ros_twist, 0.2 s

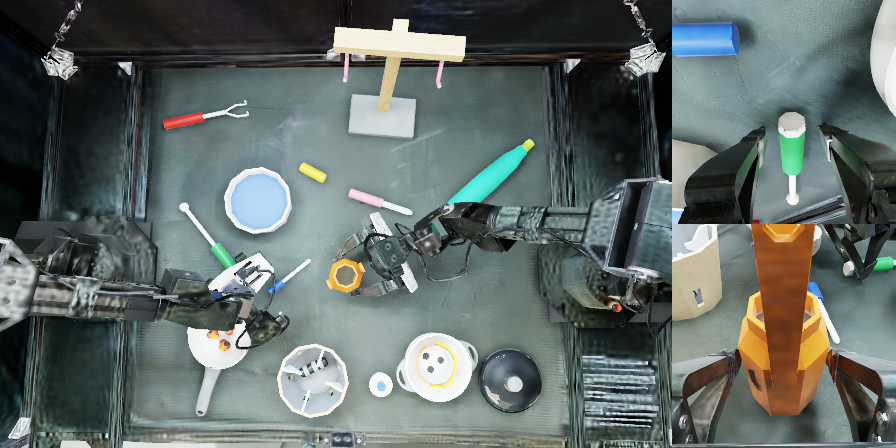R -8 -5 48, -42 81 -41, 89 46 0, 64. L -1 215 16, 24 20 -95, -65 76 0, 40. Camera -3 -5 843, 11 3 -99, 1 -100 -3

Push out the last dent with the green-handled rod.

right_twist: {linear: {x: 0.000, y: 0.000, z: 0.000}, angular: {x: 0.00, y: 0.00, z: 0.00}}
right_gripper: {position: 0.065}
left_twist: {linear: {x: 0.000, y: 0.000, z: 0.000}, angular: {x: 0.01, y: 0.00, z: -0.03}}
left_gripper: {position: 0.040}
